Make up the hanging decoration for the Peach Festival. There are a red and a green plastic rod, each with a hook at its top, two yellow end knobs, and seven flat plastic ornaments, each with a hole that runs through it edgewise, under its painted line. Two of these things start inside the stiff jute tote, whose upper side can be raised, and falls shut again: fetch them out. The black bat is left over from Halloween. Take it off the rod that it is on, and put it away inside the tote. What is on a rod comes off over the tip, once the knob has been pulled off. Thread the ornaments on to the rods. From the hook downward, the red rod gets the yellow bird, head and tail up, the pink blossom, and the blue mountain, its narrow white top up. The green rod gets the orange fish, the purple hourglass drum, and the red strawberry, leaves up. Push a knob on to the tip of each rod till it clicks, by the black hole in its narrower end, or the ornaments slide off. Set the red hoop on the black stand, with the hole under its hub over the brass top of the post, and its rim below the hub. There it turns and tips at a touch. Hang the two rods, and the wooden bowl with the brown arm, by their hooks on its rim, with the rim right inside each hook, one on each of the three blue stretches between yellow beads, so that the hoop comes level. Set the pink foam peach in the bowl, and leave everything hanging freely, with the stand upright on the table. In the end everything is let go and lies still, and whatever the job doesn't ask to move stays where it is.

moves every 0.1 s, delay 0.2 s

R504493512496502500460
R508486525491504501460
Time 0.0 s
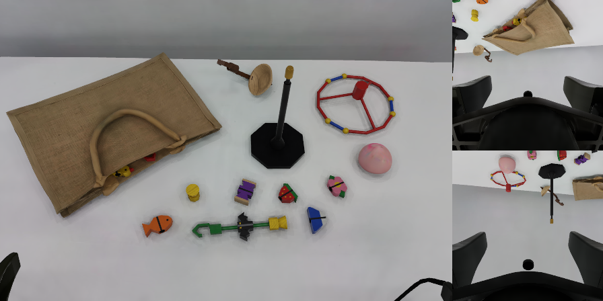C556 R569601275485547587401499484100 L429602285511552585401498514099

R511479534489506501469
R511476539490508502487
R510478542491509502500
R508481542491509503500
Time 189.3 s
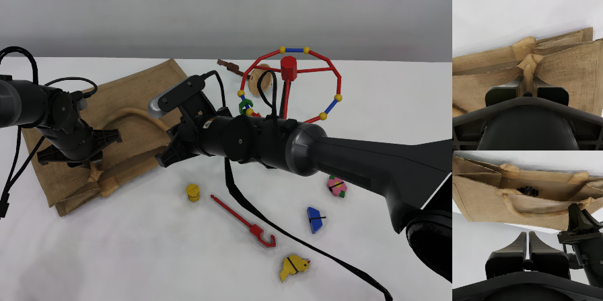C556 R477634348442565549430490429002 L435659348499598519405504470011

R522487488494494496500 L501509500505501503490
R521492491495495496500 L500505500503501502521
R520495493496496495500 L500503500501501501521
R520496493496497495500 L500503499500501501515
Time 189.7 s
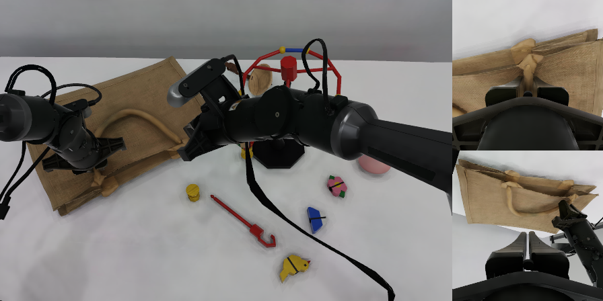C556 R485626344441570540435488425002 L435662348495597526405503470014

R518496495496498496500 L500503498
R515498496496498497500 L499503498
R513499496496499497500 L499503498
R512499496497499498500 L499502498
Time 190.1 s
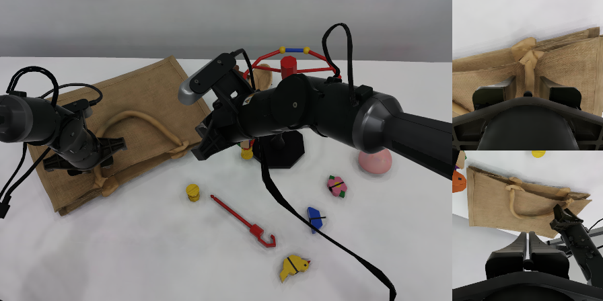C556 R490624342442573537438490422002 L435662349495596527405503470031

R512499497497499498500 L499502499
R512499497497499498500
R511499498497499498500
R508500498497499498500
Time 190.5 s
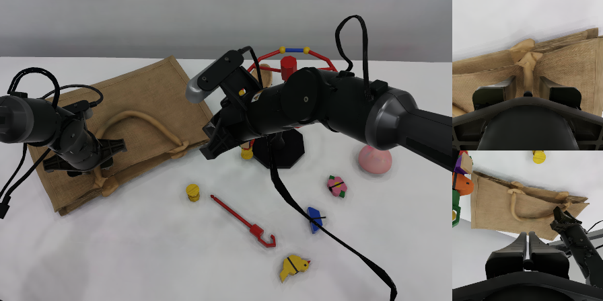C556 R493622341443575534438489422002 L435662348494596526404502471031

R505502499
R504502500
R503501501
R502500501
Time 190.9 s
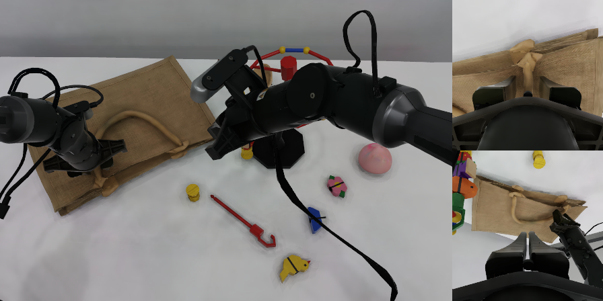C556 R495622340444576533439489421002 L435663348494596526404502471031

R502500501
R502500501
hold
hold
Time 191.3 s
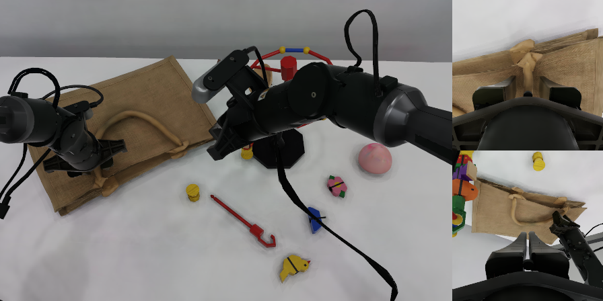C556 R496622340444577532439488421002 L435663348494596526404502471031

hold
hold
hold
R514496499498501497500 L500485498500499500500
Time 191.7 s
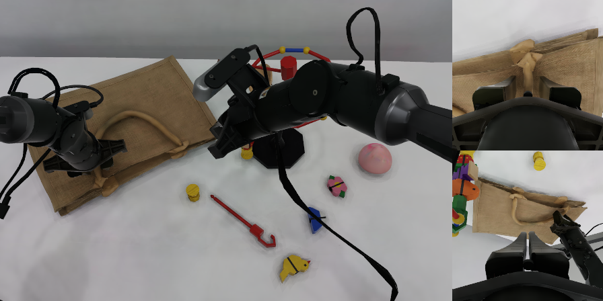C556 R496622340444577532439488422002 L435663348494596526404502471031

R528491498497501494500 L501470497
R538486497496501492500 L501459495499498500500
R542484499496503492500 L502465493497495497500
R543485500496505491500 L504475491496491495500
R543487501496506491500 L505483490495489494500
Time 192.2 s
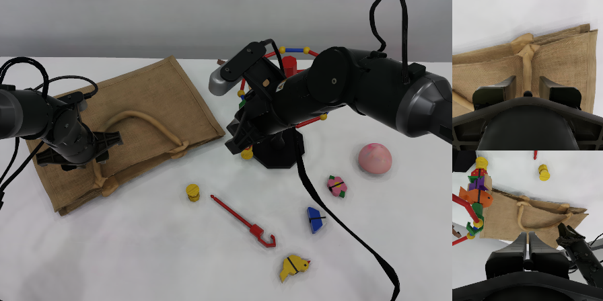C556 R504619339449581529438489423002 L435655348494596526405502470031

R543488506496508491500 L504486490495487494500
R543489510496510491500 L505488489495485493500
R541489513497511492500 L505489489495484492500
R536490520498513493500 L505490489494483492500
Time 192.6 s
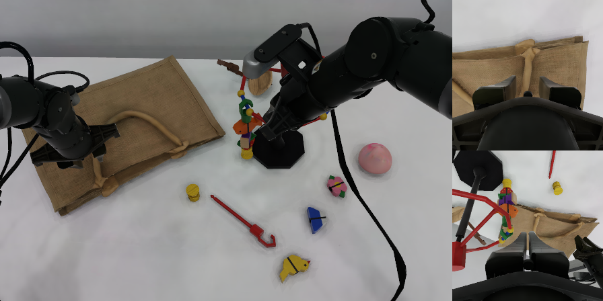C556 R517615340458586528432491427002 L436651345496598521408504462031

R532492528499514495500 L505490489494483492500
R528494532500515496500 L506490489494484492500
R523501536500514497500 L506490489494484492500
R517504539501514499500 L507490489494484491500
